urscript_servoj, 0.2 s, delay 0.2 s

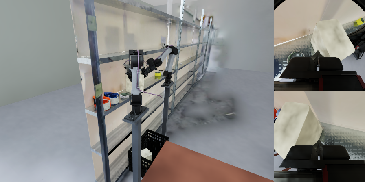R joints 62 75 35 3 30 38, 224 -123 117, 77 38 -51, 28 -92 -27, 0. L joints -60 84 44 11 -15 -28, 235 53 140, 65 -61 -46, -52 -80 31, 0. Camera -417 1185 522, 43 -83 -35, -89 -46 0
servoj([1.0784, 1.3034, 0.6190, 0.0595, 0.5199, 0.6611]) # right
rq_move(255) # right
servoj([-1.0392, 1.4692, 0.7743, 0.1984, -0.2591, -0.4915]) # left
rq_move(255) # left

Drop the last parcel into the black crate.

servoj([1.0431, 1.3195, 0.6656, 0.0842, 0.4289, 0.6050]) # right
servoj([-1.0037, 1.5184, 0.7923, 0.2271, -0.2151, -0.4436]) # left
